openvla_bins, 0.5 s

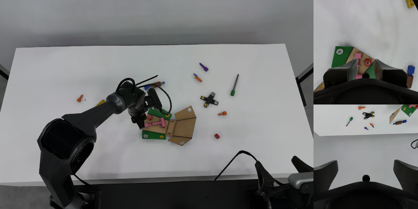R 326 160 605, -15 -62 77, -99 10 -11, 99. L -72 42 882, 0 31 95, -31 -90 30, 30. Camera 954, -2 -38 -93

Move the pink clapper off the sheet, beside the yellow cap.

128 128 128 128 128 128 255 139 143 156 117 129 146 78
